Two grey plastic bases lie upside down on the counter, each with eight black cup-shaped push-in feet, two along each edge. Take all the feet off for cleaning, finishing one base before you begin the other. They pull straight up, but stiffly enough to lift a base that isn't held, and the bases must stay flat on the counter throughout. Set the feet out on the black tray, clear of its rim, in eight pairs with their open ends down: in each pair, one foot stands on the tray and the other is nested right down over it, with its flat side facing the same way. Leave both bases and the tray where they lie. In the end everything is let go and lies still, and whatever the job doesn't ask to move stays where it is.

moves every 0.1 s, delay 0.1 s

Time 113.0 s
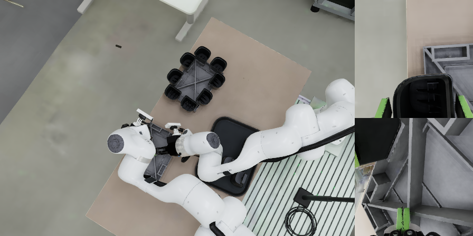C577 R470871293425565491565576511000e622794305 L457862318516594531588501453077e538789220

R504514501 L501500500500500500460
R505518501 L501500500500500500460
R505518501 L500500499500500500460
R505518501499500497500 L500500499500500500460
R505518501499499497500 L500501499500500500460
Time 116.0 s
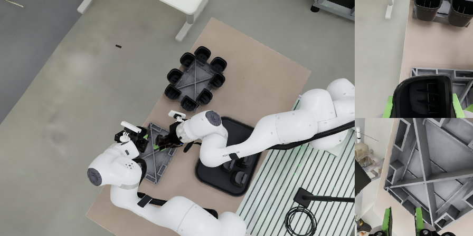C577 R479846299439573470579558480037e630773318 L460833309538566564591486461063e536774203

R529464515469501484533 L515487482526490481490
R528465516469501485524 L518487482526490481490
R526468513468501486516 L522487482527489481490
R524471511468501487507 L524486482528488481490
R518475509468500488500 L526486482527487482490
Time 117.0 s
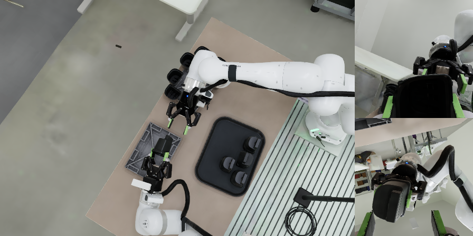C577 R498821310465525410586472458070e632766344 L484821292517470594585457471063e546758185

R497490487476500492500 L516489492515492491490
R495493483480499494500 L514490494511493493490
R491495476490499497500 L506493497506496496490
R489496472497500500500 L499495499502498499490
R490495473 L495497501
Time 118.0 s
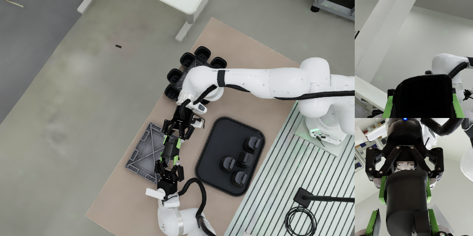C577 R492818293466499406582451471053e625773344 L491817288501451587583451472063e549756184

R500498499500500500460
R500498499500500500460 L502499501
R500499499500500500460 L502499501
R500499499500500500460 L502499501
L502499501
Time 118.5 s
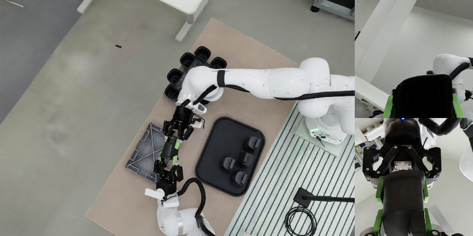C577 R492818293466499406582451471045e625773344 L490817288501451587583451472063e548757184

L502499501
L502499501
L502499501
L502499501500500500514
L502499501500500500514
R500499500 L501500498500500500514
R501498501 L498501495500500500507
R503496508 L494504485
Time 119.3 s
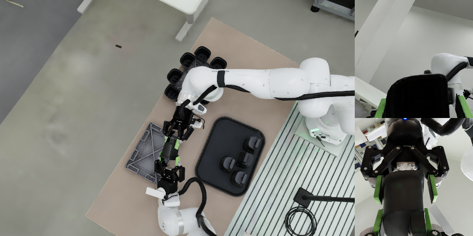C577 R492818293466499406582451471045e625773344 L491817288502451587583452471077e549756184

R504495514 L494505480
R507492516502499500490 L493501480498499498500
R509490514504498500490 L493496485496499497500
R511487511507496499490 L494488492493499496460
R512486512509496499490 L494486493491499495460
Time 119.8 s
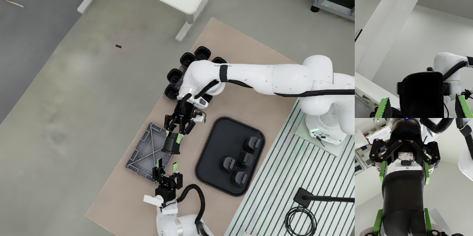C577 R494815299467503406582452470045e627771345 L489817281500454589581449473075e552754181

R513485512510495499490 L494484496489498494460
R515484509511495499490 L495483498488498493460
R516485507513495498490 L496482503487498492460
R516486507514495498490 L495482505486497492460
R517487505514495498490 L496484508484497492469
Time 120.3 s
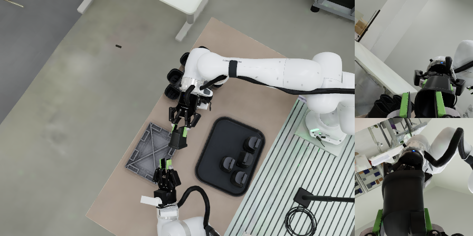C577 R501807304475523406584457467045e632766346 L487808281494473596575435486027e570747174

R517490505514495497490 L497484510483497491479
R518492503514495497490 L498487513483496490489
R519492502515495498490 L498489514483496490500
R519496501515495498490 L499493516482496491500
R519499500515496498490 L498494517482496491500
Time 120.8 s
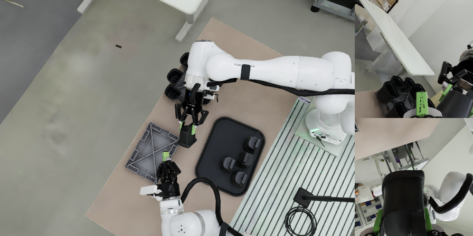C577 R509803306484547413586464464045e638761344 L488801288487504599564424511000e586746168

R519502498515496498490 L499498520482495490500
R519504497515496498490 L501501522481495490500
R519507495515496498490 L500505524481495490500
R518511494514497498490 L500508526482496490500
R518515493514497499490 L500513527482496490500
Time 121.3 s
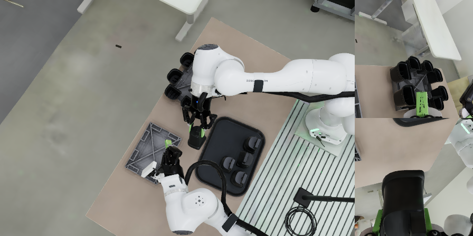C577 R519804304492569428588471462045e643757340 L490801300484538591549423541000e586746171

R518516492514497499490 L501515528482496490500
R518519491514497500490 L501518531483496490500
R517521490513498500490 L500521531484496490500
R518524489513498501490 L498525532485496490500
R518524489513498501490 L499525534486497490500
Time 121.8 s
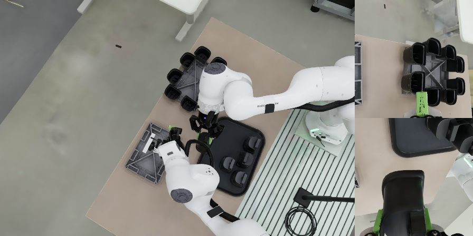C577 R528815299495586449590482461045e651753336 L494812317490568573531432567000e573749182

R517525488512499501490 L499526535487498491500
R516526488511499502490 L499527535488499491500
R515527489510499502490 L499527534490499491500
R516525489510499502490 L498527532492500491500
R514522490509499502490 L496526529493500493500
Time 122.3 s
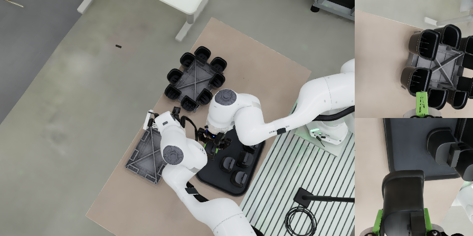C577 R536828292494594467592492461045e657750333 L496827335502581558520442579000e556757196

R512521491507500503490 L497524527494500494500
R510517494505500502490 L497518521496500495500
R509514496505500502490 L496514516497500496500
R505505498503500501490 L494507506
R502501499 L495502502
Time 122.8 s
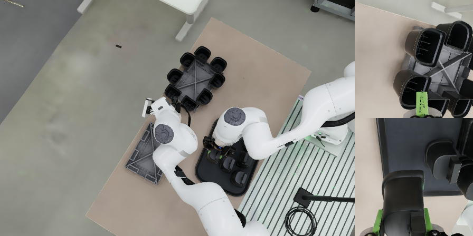C577 R539836288490597476592499461045e660749332 L496836344510584553517446583000e548767205

R501500502 L496499498
R501500502 L496500498
L497501498
L497501498
L498501499
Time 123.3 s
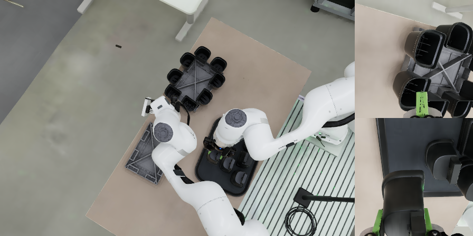C577 R540836288490597476592500461045e661749333 L496836345510585553517447583000e547767206

hold
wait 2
R511501496
R522501491501500499490
R533503486502500500490
R534505485503501500490
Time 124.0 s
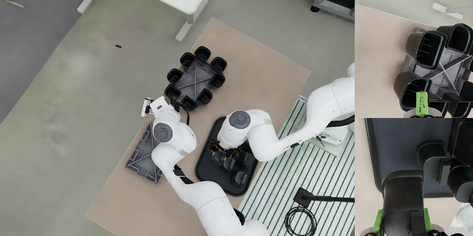C577 R546836286492597476592499461045e664748334 L496836344509585552516447583000e547767206

R531511487
R526514489
R513520494
R504525499
R497526501
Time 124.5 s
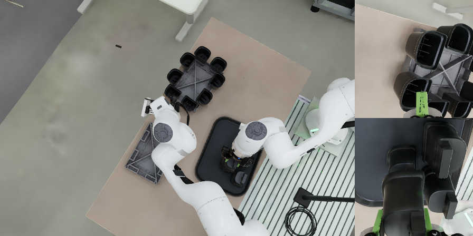C577 R559843281492597479592499461045e672746335 L496836344509585552516447583000e547767206

R497525499
R498521499
R499519499
R499517499
R499516499
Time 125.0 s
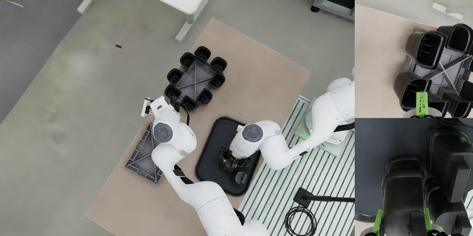C577 R558855281492597479592499460045e668747333 L496836344509585552516447583000e547767206

R498515499
R498513499
R498511499
R499510499
R499506499
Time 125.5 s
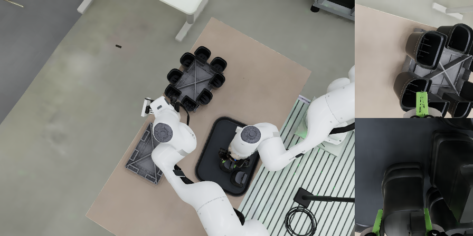C577 R558861281492597479592499460045e665747332 L496836344509585552516447583000e547767206

R499503499
R499503500
R499503500
R499503500
R499503500
R499503500
R499503500
R499503500501499500514 L501501501501500499500
R499502500501499500512 L502502503502500499500
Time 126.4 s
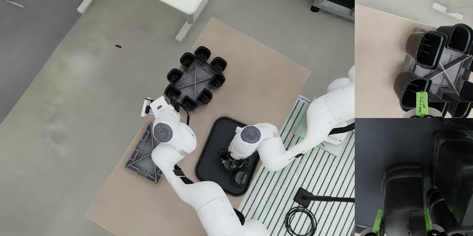C577 R558861281491597478592499461045e665747332 L496836344509585553516447583000e547767206

R499499500501500500512 L504503506504501498500
R499494499500501500506 L506503508505502498500
R499482499 L506504509505502498500
R501474500 L507504510505501498500
R501464501 L509505513505501498500
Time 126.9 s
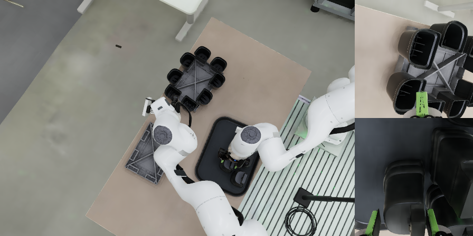C577 R558858280491597479592500460057e666747332 L498837347512581558516441579000e546768207

R501461501 L509506514506502498500
R499464513502496500519 L509506515506502498500
R498469526504493500519 L509506515505501498500
R495476542505491501515 L510506517504500499500
R494478548505489501507 L511506519504500499500
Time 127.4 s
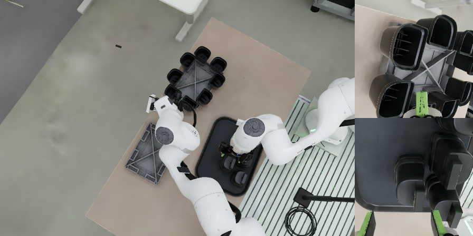C577 R557841287492598481594501467073e672745336 L502841354515575564516434574000e544771209

R494483557506486502500 L511506520504501499500
R492485563507483502500 L511507520503501499500
R492490567508482502500 L511506520
R491492567509481502500 L512507521
R490495568510480502500 L510508521500499501500
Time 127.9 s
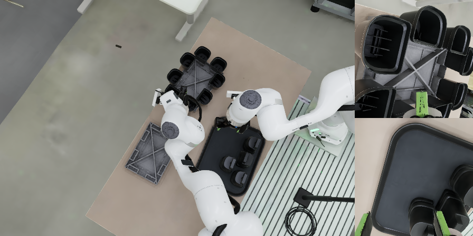C577 R553834319492599491600508496077e675745341 L508844364517572567515431571000e544777215

R490497568510479502500 L509508521499499501500
R490500569510479502500 L510508521498499501500
R489502570509479503500 L510507521497499501500
R488505569509479503500 L509508520496499501500
R488506569509479503500 L509509519496499501500
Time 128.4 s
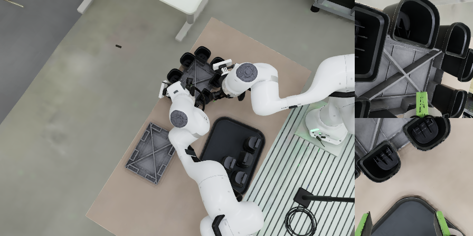C577 R547834355488599505593509535077e673745344 L514849374514575565515433573000e547784223

R487509568510480503500 L509510518495499501500
R487510567509480503500 L508510518495499501500
R486513565508482502500 L508511517494499501500
R485514564507483502500 L507512516495499501500
R484516558507485502500 L506514514495500502500
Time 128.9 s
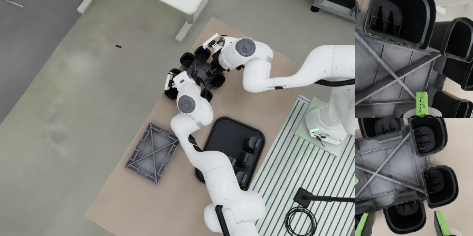C577 R541839390480597515574505567077e666747347 L519854383512580559515440579000e551796232

R485518553506487502500 L505514513495500502500
R487520541505490501500 L504517510496500501500
R487521535503492501500 L504519508497500500500
R488522519502496501500 L501523504
R490524509 L500524501
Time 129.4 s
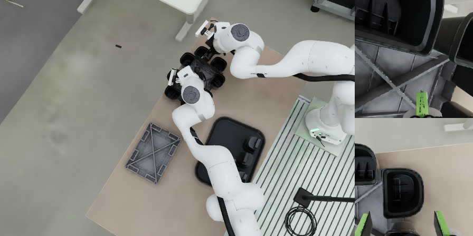C577 R535850413475595519560500580077e653752350 L522864388511584553516446583000e555812240

R491523502 L500519500
R492521504 L500514500
R494515506 L500507500
R495511503 L500506500
R496505500 L500507499
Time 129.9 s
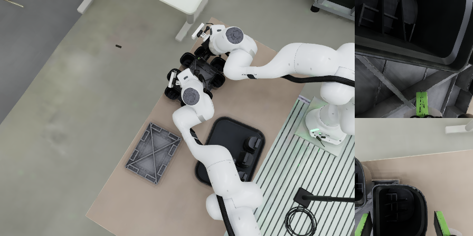C577 R532861416475595520560499580077e645757351 L522871388510585552516447583000e555815240

R498502501 L501510498
R498500501500500500460 L501514497
R498499500500500500460 L501517496
R498499500500500500460 L501517496
R499499500500500500460 L501516496
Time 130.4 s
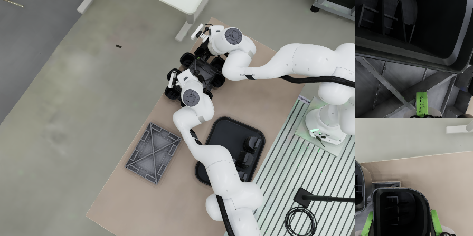C577 R531862416474595520560500580063e644757351 L522872388510584554516445582000e555814240

R500499500500500500460 L501516496
R500499500500500500460 L501516496
R500499500500500500460 L501516496
L501516496
L501516496
L501516496
R499497500 L501516496
R499495500 L501516496
R499493500 L501516496
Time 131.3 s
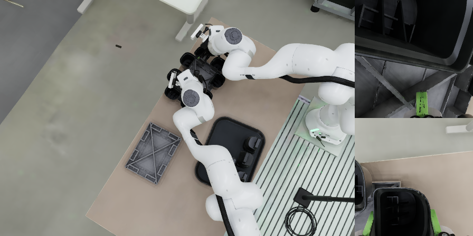C577 R531862416475595519560500580062e644757351 L522872388510583554516445582000e555813240

R499491500 L501516496
R499490500 L501516496
R499489500 L501516496
R500488500 L501516496
R500486500 L501516496
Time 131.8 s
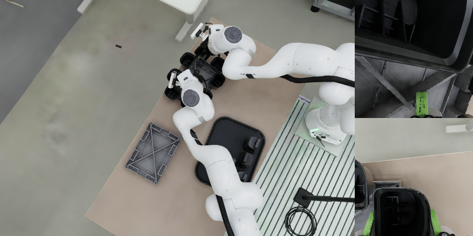C577 R531860416475595519560499580062e645757351 L522872388510583554516445582000e555813240

R500481500 L501516496
R502482499 L501516496
R502477499 L501507498
R501470499 L501497500
R503467496499498502490 L501486500
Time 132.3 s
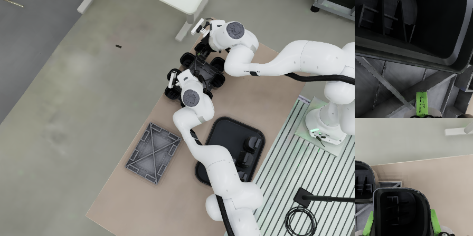C577 R531849416474595519560500580062e649754351 L522872388510584554516445582000e555813240

R504471493498497505490 L500474500
R505477488496496509490 L500468493498497498540
R504478486495495511490 L501470485497495495540
R504481482494494514490 L502471477496493491540
R504482480494493516490 L502471473496492488540
